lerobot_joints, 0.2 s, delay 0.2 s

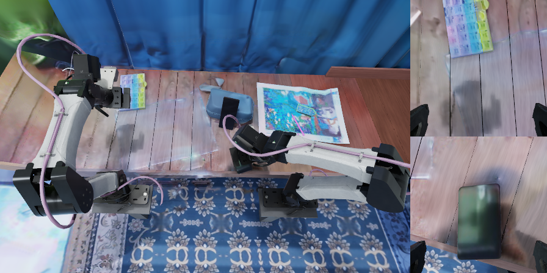R joints 59 63 35 -43 16 39, 153 -146 95, 39 12 -91, 30 -95 1, 90. L joints 6 64 61 -53 3 5, 288 328 229, 56 -1 -83, -1 -100 0, 89. Camera -189 20 854, 47 -1 -88, 2 -100 2
{"right_j1.pos": 59.0, "right_j2.pos": 63.4, "right_j3.pos": 34.9, "right_j4.pos": -43.3, "right_j5.pos": 16.0, "right_j6.pos": 38.6, "right_grip.pos": 100, "left_j1.pos": 5.6, "left_j2.pos": 64.4, "left_j3.pos": 61.0, "left_j4.pos": -53.0, "left_j5.pos": 3.3, "left_j6.pos": 4.8, "left_grip.pos": 99}

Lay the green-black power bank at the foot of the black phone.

{"right_j1.pos": 58.0, "right_j2.pos": 67.8, "right_j3.pos": 27.8, "right_j4.pos": -31.2, "right_j5.pos": 15.2, "right_j6.pos": 37.1, "right_grip.pos": 100, "left_j1.pos": 5.6, "left_j2.pos": 64.3, "left_j3.pos": 61.0, "left_j4.pos": -53.0, "left_j5.pos": 3.3, "left_j6.pos": 4.8, "left_grip.pos": 100}
